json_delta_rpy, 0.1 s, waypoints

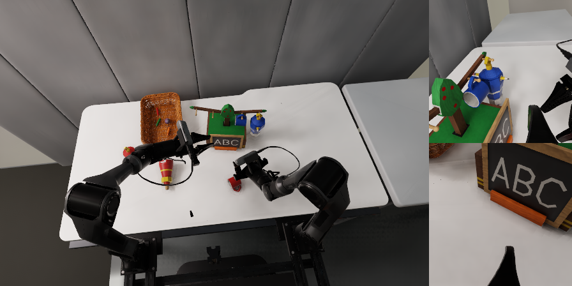R 298 -114 89, 76 31 -57, 40 -92 3, 62. L 314 16 248, 27 -93 -23, -96 -26 -9, 24. Camera -80 21 982, 47 -3 -88, -9 -100 -1

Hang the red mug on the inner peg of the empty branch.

{"right": {"position": {"x": -47.1, "y": 18.5, "z": -10.7}, "rotation": {"roll": -0.2, "pitch": 1.3, "yaw": -0.4}, "grip": 0.64}, "left": {"position": {"x": 0.5, "y": -0.2, "z": 0.2}, "rotation": {"roll": 0.2, "pitch": -0.4, "yaw": -0.3}}}
